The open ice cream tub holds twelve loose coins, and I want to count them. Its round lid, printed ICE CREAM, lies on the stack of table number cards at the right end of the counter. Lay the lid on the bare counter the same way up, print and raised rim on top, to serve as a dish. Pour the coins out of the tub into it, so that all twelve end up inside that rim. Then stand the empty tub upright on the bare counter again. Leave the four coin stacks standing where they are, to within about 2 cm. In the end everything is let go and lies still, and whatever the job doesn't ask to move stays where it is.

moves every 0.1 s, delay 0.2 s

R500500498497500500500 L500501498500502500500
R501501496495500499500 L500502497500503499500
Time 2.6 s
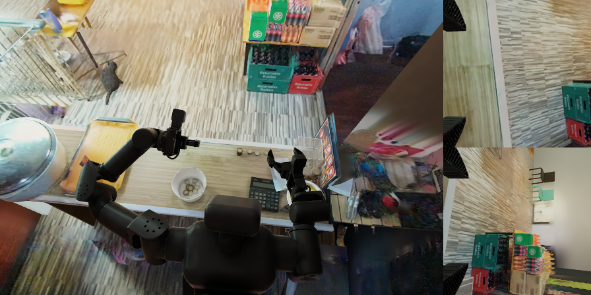C561 R568755394491529595600502508105e574781273 L458755404511583555597502478105e389721327

R503497494494500499491 L497504494500506498493
R502497495493500499491 L497503495500505499493e492491491
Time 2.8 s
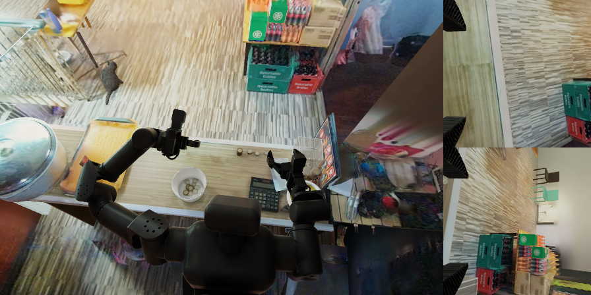C561 R567757392491535593600502509105e574781277 L458756403514582555596501474105e388721325

R508496494489502498492e565475537 L496503495500505500494e492491491
R511499489482502497488e594456536 L497505490500511498489
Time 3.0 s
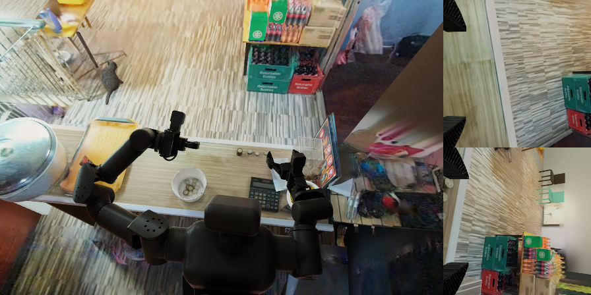C561 R566757391490537592599502510099e579780281 L458757402517582554595500470100e387719324

R514497482476501497492e615434532 L495508486500515497492
R519499475469502497487e624414530 L493509486501515497486
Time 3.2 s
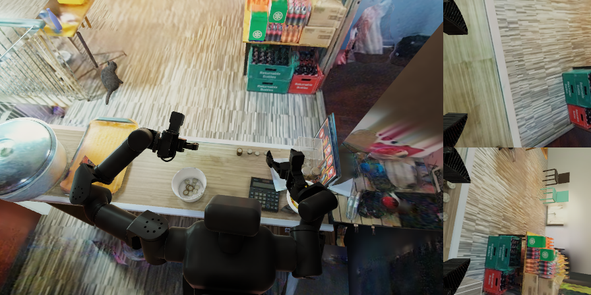C561 R565757392490540591599501511095e585778283 L458757400523582552593498463097e385718321

R526504469463504497490e620398528 L495509485500515497489
R534511465458506495486e608388526 L494509484500515497485
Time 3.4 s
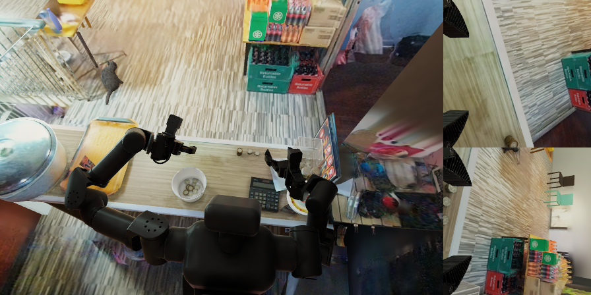C561 R561754391486545588599501515086e601769288 L457760396533581549586495449088e382717317

R539515464456508493490e588387524 L495509484500515497490
R541516463458509491486e565397517 L494510483500515497486
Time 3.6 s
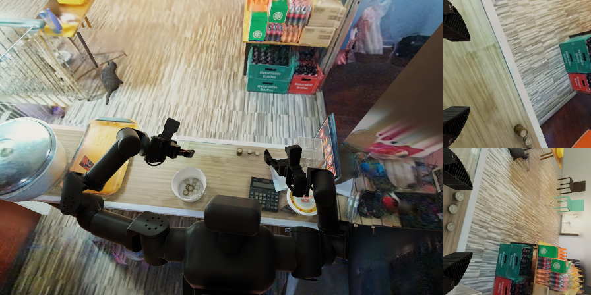C561 R560754388484555582598503517080e612759291 L457761394540580546581493442082e380716313

R537514466465508491490e543413510 L496510483500515497490
R526512470479505494487e525443495 L495510485500514498485
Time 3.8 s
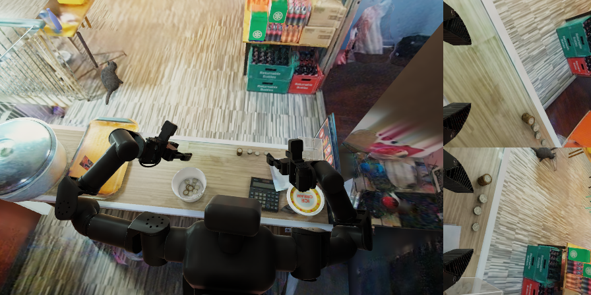C561 R567757379491580559599503512070e626737295 L456763390549578539571491431072e378714307

R514513470488502496491 L496509486500513498489
R506513472491500498495 L496508489500510498493
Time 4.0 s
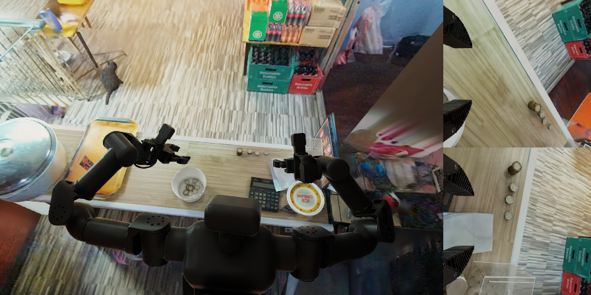C561 R571759374495586551600501509065e630729294 L456764388553577535565490425067e377712304

R506514472492500499492e510475482 L497509489499508499490
R507515469491500499493e511469478 L497509489499509499492
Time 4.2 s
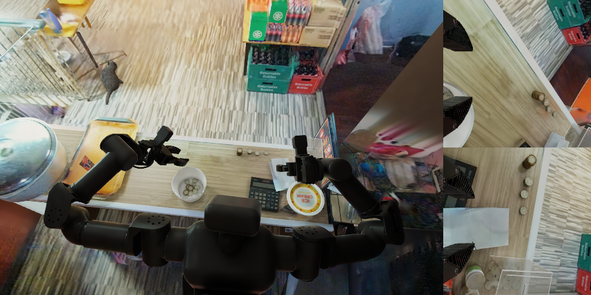C561 R572761368496589545600500509060e633724291 L455765386557576531559489420060e376709301

R509515467491500498495 L497508489499510498494
R505509479495500499500 L497507493499506499500
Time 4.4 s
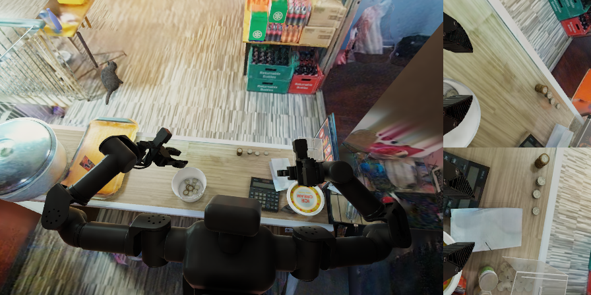C561 R574765362496592539600500509055e635719287 L455766383560575527553488416054e375708300

R504509481495500499494 L497506495499503499494
R504509480494500499494 L498504495500504499494
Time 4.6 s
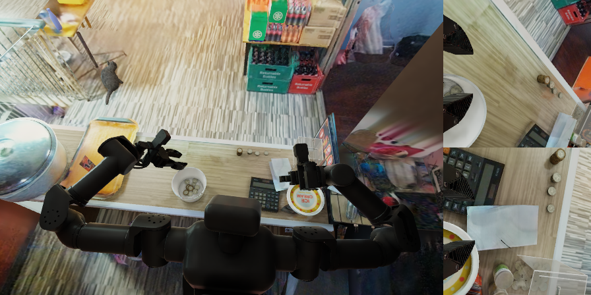C561 R575767357497594535600500509054e636715284 L455767382562575523548487413053e375707298

R504509480495500499496 L497505495500504500500
R503508483496500500500e502485489 L498504496499503500500
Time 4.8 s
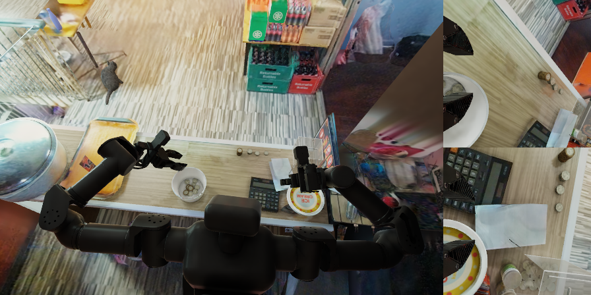C561 R576768353498595531600500509050e636713282 L455768381564574522545487412049e375706298

R504507486496500499500 L498503497499502499500
R503505491 L499502498500502499500
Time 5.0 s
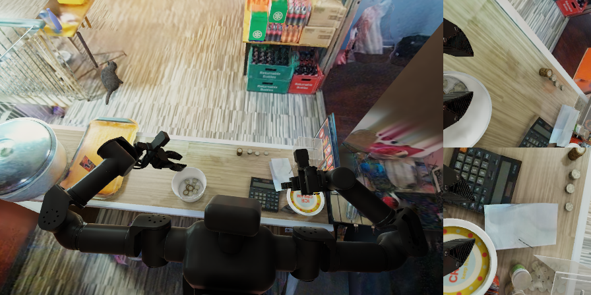C561 R576770350497596529600500509049e637711280 L454768380564574520543487411047e375706297

R501503492 L498503498
R502503493498500500500 L498503498
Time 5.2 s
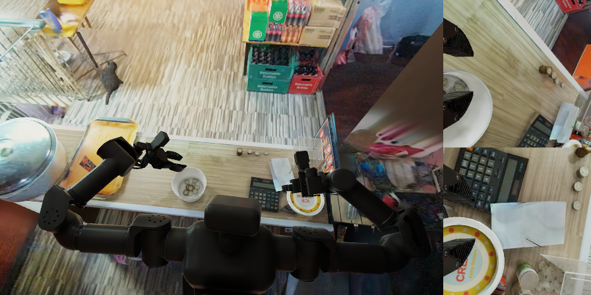C561 R577771348498596527600499509049e637709279 L455768380565573519541486410047e375706297

R502504493 L498503498500501500500
R501504494498500500500 L499502498
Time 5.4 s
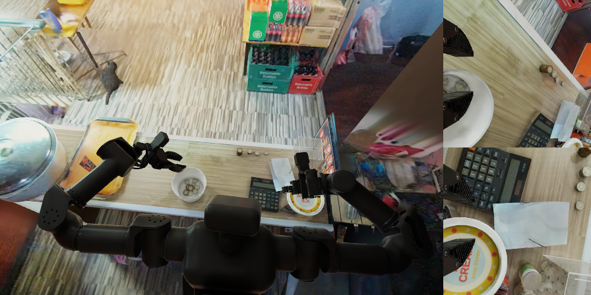C561 R577771346498597526600500509049e637707278 L454769379566573519540487410047e375705297

R501503494 L499502499499501500500
R502503494498500500500 L498502499
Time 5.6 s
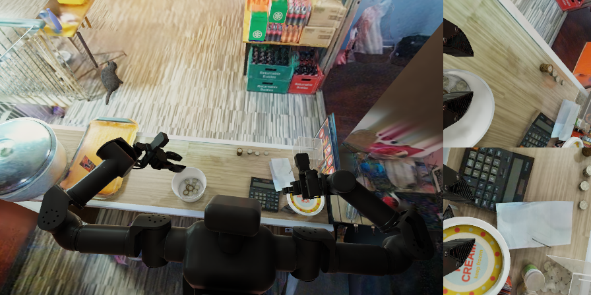C561 R577772345498597525600500509049e637707277 L454769379566573518540487409047e375705297

R502503495 L499502499500501500500
R500502497
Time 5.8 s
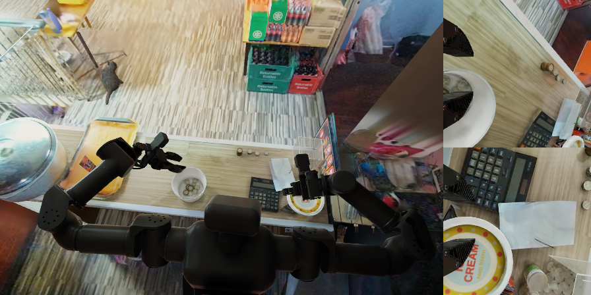C561 R577772344498597524600500509049e637706277 L454769379566573517539486409047e375705297

hold
hold
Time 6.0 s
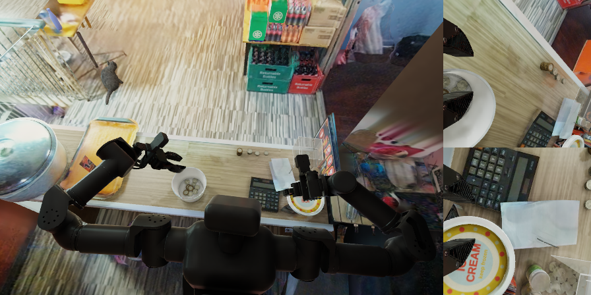C561 R577772344498597524600500509049e637706276 L454769379566573517539486409047e375705297

hold
R499507498 L503509499
R499513496 L507517499
R499521494 L509526498
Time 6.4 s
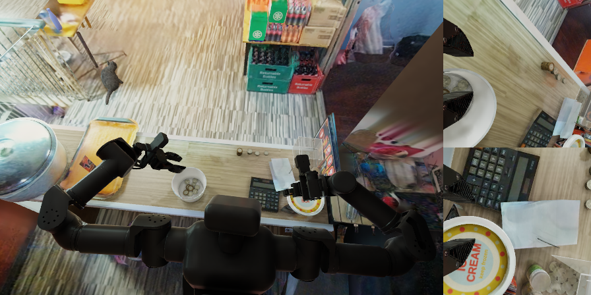C561 R577773344498597524600500509049e637705276 L454770379566573518539487409047e375706297

R499527494 L508532498
R499524495 L504530498
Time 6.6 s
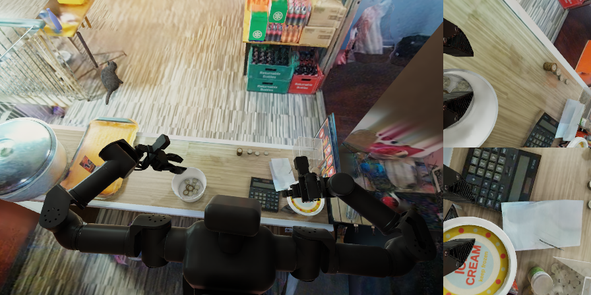C561 R577777343498597524600500509049e637705276 L456775379566573517539487409047e375708298

R500517496 L502525498
R499510499 L500516500
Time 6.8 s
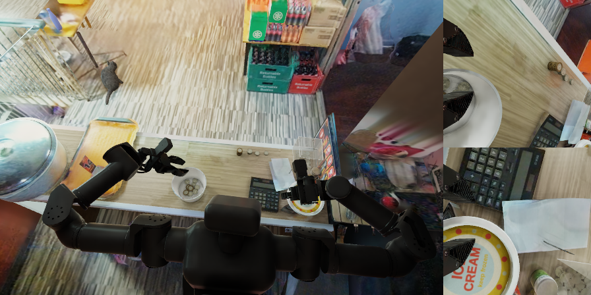C561 R577782342498597524600500509049e637705276 L457782378566573517538487409047e375710299

R499507499 L501510500
R500503500500500499460 L501504501500500500460
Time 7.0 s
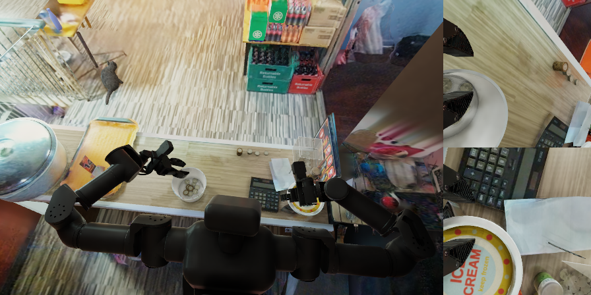C561 R577785342498597523600500509049e637706276 L457785378566573517539486409047e375711299

R500501499499500500460 L501501500500500500460
R499500500500500500462 L501500500500500500463
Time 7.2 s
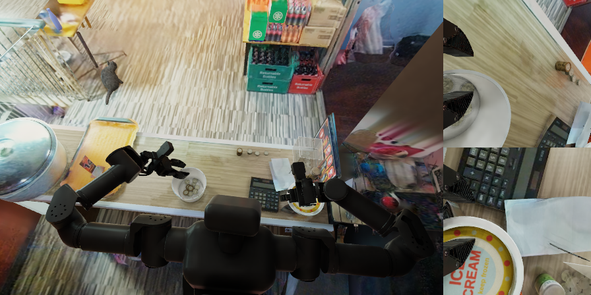C561 R577785342499597523600499509029e637707276 L457786378566573517539486409027e375711299

R500500501500501500481 L501500500500500500482
R500500500500500500490 L500500501500500500491
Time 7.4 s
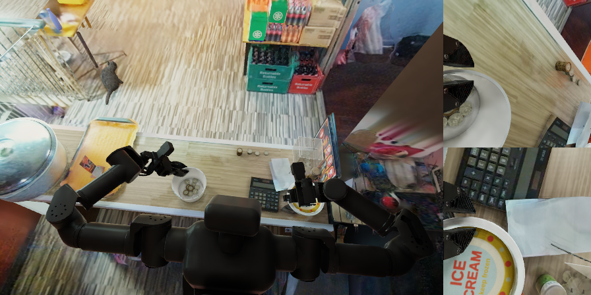C561 R577785342499597523600499509011e637707276 L457786378566573517539486409010e375712299

R500500500500500500490 L500500500500500500491
R501500501500500500490 L500500500500500500491
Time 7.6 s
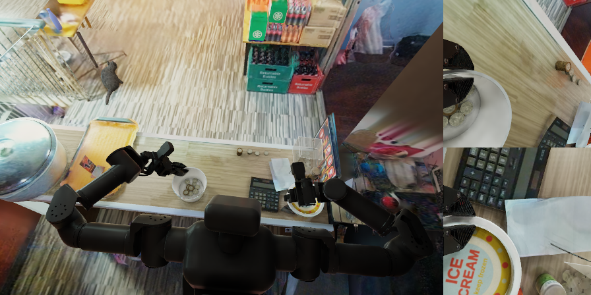C561 R577785342498597523600499509011e637707276 L457786378566573517539486409010e375712299

R501494501 L500493500
R500489500 L500485500
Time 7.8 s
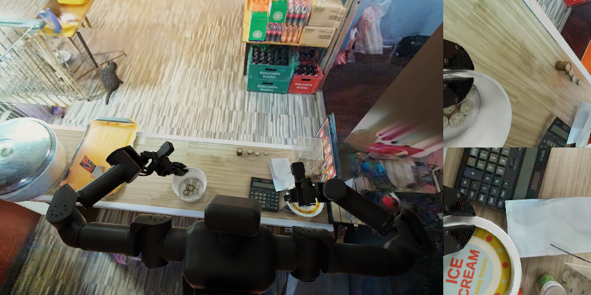C561 R577785342498597523600500509011e637707276 L457786378566574517539486409010e375711299

R501483502 L501475502
R501479502 L501470503
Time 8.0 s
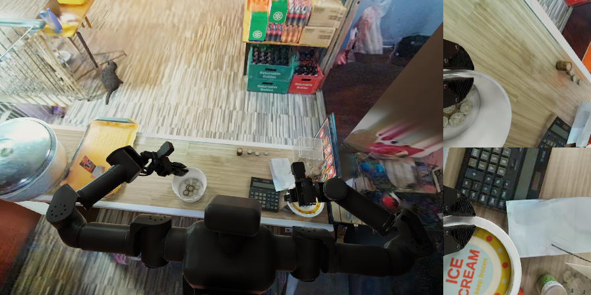C561 R577784342498597522600500509011e637707276 L457784378566574516539485409010e375711299

R501486503 L500479503
R501495503 L500491502
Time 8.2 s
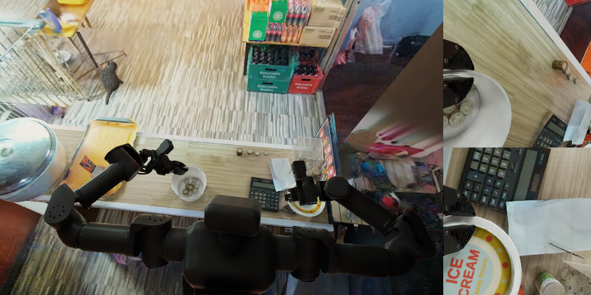C561 R576780341498598522600500509011e637706276 L457779378566574516539485409010e375710299

L500497500
L500497500
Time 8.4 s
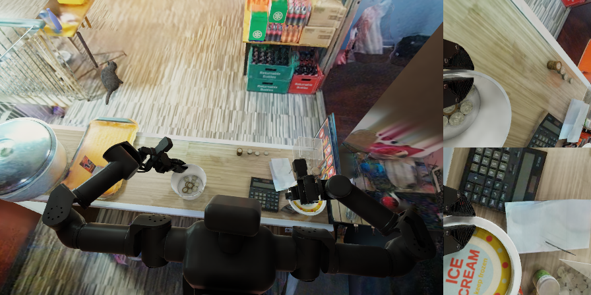C561 R577779342498597523600500509011e637705276 L457777378566574517539486409010e375709299

L500498501
L501498501
L501498501
L500498501
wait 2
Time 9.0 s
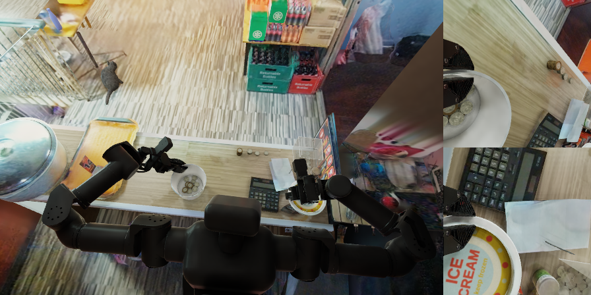C561 R577779342498597523600500509011e637705276 L457777378566574517538486409010e375709299

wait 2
R491500500500497500490 L501499503501501500491
R482500501500494500490 L502497507501502499491
R469500501500490501490 L504496511502503499491
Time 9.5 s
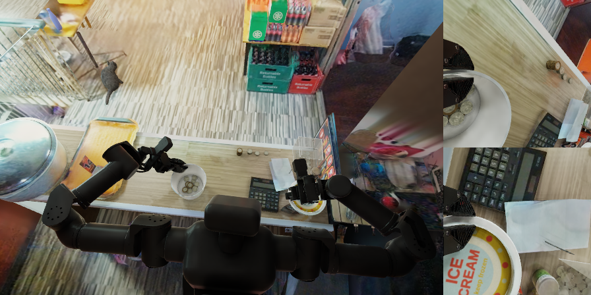C561 R576779342499597523599498510011e637708277 L457777379566574517538487409010e375709299

R463500502500488501490 L504496514503503500491
R461501502500488502490 L505496513503504500491
